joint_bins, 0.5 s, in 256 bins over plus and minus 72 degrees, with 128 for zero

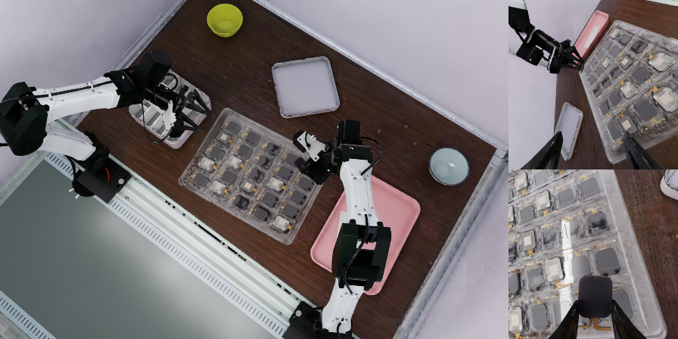R joints 30 122 95 -54 -30 -47, 340 -106 67, -14 50 -85, 97 -12 -23, 33. L joints -15 75 38 -10 54 96, 256 190 154, 18 -89 -42, -62 23 -75, 64. Camera -17 -179 1175, 23 16 -96, 58 -81 0

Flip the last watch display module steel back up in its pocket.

128 126 121 136 105 156 63 128 128 128 128 128 128 174
